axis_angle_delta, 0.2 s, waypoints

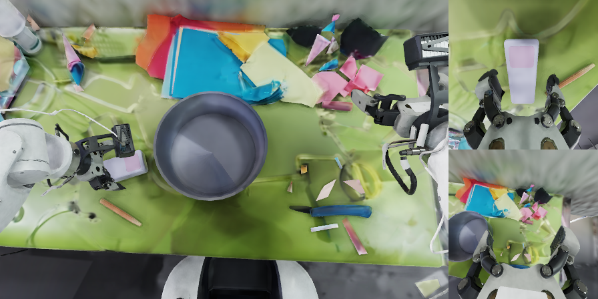R 455 -238 284, 82 14 -56, 15 -99 -1, 120. L 361 311 31, 11 -30 -95, -94 -34 0, 91. Camera 202 8 752, 28 5 -96, 4 -100 -4

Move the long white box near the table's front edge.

left position: 0.1 0.0 -0.7; rotation: 0.57 0.55 -0.61 0.8; gripper: 5.1
